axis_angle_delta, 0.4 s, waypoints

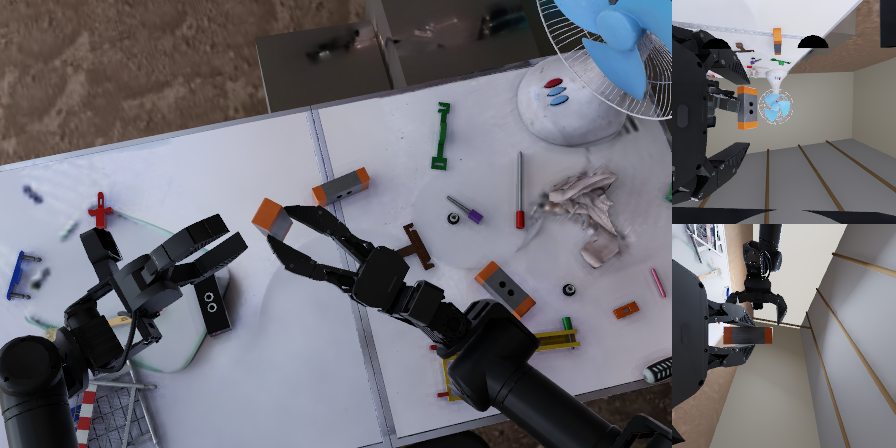R 466 -13 230, 69 69 23, 67 -72 15, 36. L 480 33 242, 21 -97 14, -10 13 99, 107. Camera 150 21 1112, 32 -11 -94, -33 -94 0

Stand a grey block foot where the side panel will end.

right position: 0.1 0.0 0.4; rotation: 0.56 -0.81 -0.16 0.6; gripper: 0.0
left position: 0.7 -4.0 -0.2; rotation: 0.21 0.39 0.89 1.2; gripper: 10.7
